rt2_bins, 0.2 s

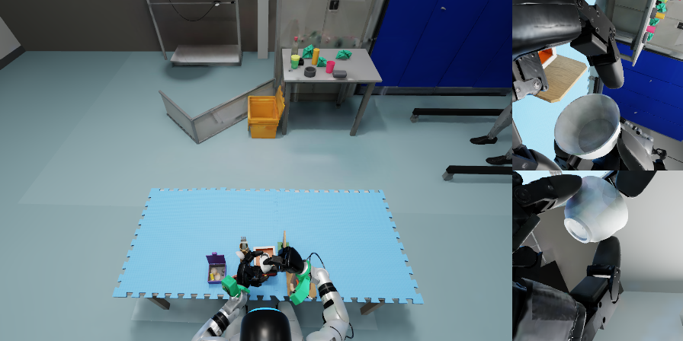R 282 -13 227, 11 91 -39, 7 39 92, 46, tips -4 55 136, -6 110 134, -43 38 56. L 286 5 222, 14 -91 39, -97 -20 -10, 79, tips 5 -40 136, 1 -129 137, -38 -38 67. Camera -45 6 1182, 64 2 -77, -1 -100 -3

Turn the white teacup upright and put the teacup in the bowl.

0 128 128 128 128 128 128 255 128 128 128 128 128 128 128 128 128 128 129 128 128 127 129 166 129 122 128 129 133 128 128 128 128
